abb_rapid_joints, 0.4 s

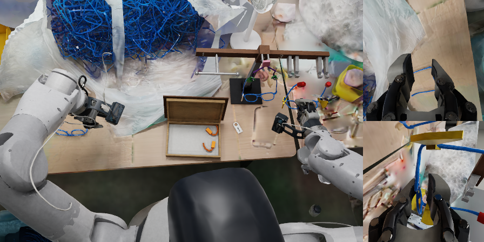R joints -100 31 72 -127 -66 16 24, 481 -369 153, 90 5 -43, 43 0 90, 17. L joints -58 -58 92 -96 57 -46 38, 388 335 161, -4 -27 -96, -96 27 -4, 28. Camera 45 54 1144, 34 0 -94, 2 -100 0
T_ROB_R: MoveAbsJ [-100.2,31.5,71.9,-126.7,-66.3,15.8,23.8], vmax, fine, tool0;
T_ROB_R: g_MoveTo 17.2;
T_ROB_L: MoveAbsJ [-58.0,-57.8,92.4,-96.2,57.4,-45.9,37.7], vmax, fine, tool0;
T_ROB_L: g_MoveTo 28.1;

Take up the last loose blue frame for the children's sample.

T_ROB_R: MoveAbsJ [-107.9,29.5,80.4,-121.9,-65.8,13.4,24.5], vmax, fine, tool0;
T_ROB_R: g_MoveTo 0.0;
T_ROB_L: MoveAbsJ [-52.8,-62.5,98.3,-91.4,55.8,-44.7,40.5], vmax, fine, tool0;
T_ROB_L: g_MoveTo 29.6;
